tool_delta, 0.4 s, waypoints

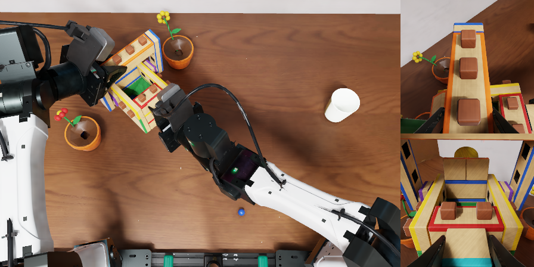R -88 653 298, -66 29 70, 73 1 68, 32. L -166 577 352, 61 52 59, 68 3 -73, 31. Camera 901, 0 94 34, 100 0 0

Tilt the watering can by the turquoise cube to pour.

R467501504497491499499 L504508499495502497469
